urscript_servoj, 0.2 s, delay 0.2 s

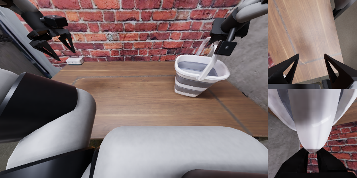R joints -107 78 -76 -103 -32 -42 -60, 474 -310 313, 57 -24 -78, 38 93 -1, 20. L joints -12 141 2 -104 67 -36 -92, 416 356 281, -8 -32 -95, -96 29 -1, 78. Torso joints 578. Base. Camera 63 57 432, 69 -1 -73, 0 -100 1
servoj([-1.8693, 1.3634, -1.3255, -1.8002, -0.5624, -0.7416, -1.0411]) # right
rq_move(197) # right
servoj([-0.2037, 2.4673, 0.0334, -1.8111, 1.1688, -0.6280, -1.6114]) # left
rq_move(34) # left
set_torso([0.578])
set_base([0.000, 0.000, 0.0000])

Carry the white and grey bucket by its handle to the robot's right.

servoj([-1.8681, 1.3701, -1.3269, -1.8050, -0.5737, -0.7300, -1.0255]) # right
rq_move(159) # right
rq_move(31) # left
